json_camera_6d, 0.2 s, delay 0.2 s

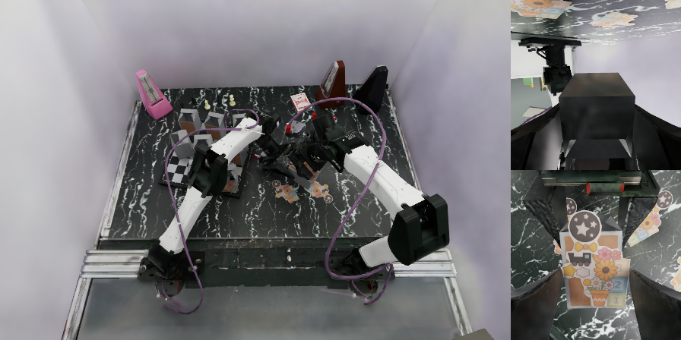R 162 -18 919, -41 8 91, 63 -70 35, 71. L 141 -2 977, 65 70 29, 61 -71 35, 62. Camera 956, -3 -48 -88
{"right": {"position": [0.162, -0.018, 0.919], "rotation": [-0.660, -0.714, -0.234, 0.629, -0.696, 0.348], "gripper": 0.071}, "left": {"position": [0.141, -0.002, 0.977], "rotation": [-0.448, 0.050, 0.893, 0.614, -0.709, 0.348], "gripper": 0.062}}

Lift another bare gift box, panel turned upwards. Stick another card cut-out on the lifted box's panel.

{"right": {"position": [0.156, -0.023, 0.916], "rotation": [-0.665, -0.704, -0.249, 0.617, -0.706, 0.349], "gripper": 0.068}, "left": {"position": [0.142, -0.004, 0.973], "rotation": [-0.431, 0.059, 0.900, 0.615, -0.711, 0.341], "gripper": 0.058}}
